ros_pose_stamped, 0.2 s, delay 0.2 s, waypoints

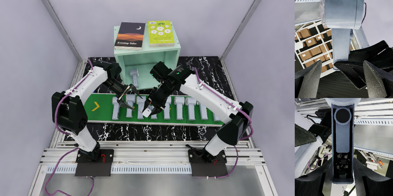R 161 20 252, -18 51 -84, -47 -80 -39, 30. L 212 71 245, -34 -74 -58, 69 -61 39, 65. Camera -117 8 853, 51 1 -86, 1 -100 -1
right_pose: {position: {x: 0.1610, y: 0.0199, z: 0.2524}, orientation: {x: -0.936, y: 0.212, z: 0.148, w: 0.239}}
right_gripper: {position: 0.0296}
left_pose: {position: {x: 0.2117, y: 0.0707, z: 0.2450}, orientation: {x: 0.841, y: 0.285, z: -0.315, w: 0.336}}
left_gripper: {position: 0.0650}

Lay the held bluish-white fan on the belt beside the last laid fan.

right_gripper: {position: 0.0000}
left_pose: {position: {x: 0.2005, y: 0.0378, z: 0.2214}, orientation: {x: 0.842, y: 0.286, z: -0.314, w: 0.334}}
left_gripper: {position: 0.0655}
